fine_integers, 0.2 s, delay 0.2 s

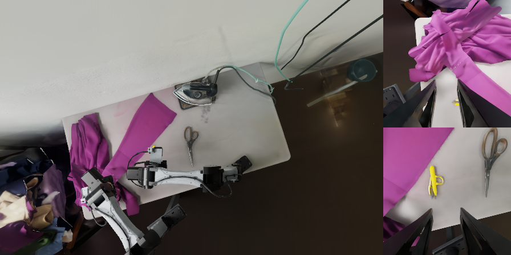R 271 70 142, 13 -11 -99, -58 -82 1, 51. L 325 317 195, 10 31 -95, 94 -35 -1, 40. Camera 228 -102 1236, 9 -7 -99, -59 -80 0
27122,7000,14194,29278,-9250,2472,5082,32477,31694,19506,-23934,-16632,-3883,4005

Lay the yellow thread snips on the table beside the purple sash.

done
